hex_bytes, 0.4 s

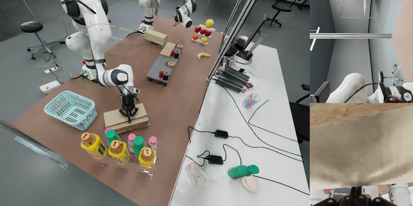R -114 748 392, 9 67 -74, 99 2 14, 3. L 267 522 1656, -28 5 96, 2 100 -4, 74. Camera 874, 6 81 59, 100 -7 0

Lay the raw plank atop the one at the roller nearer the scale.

83279B66F8596924C374E80080080080080080028D
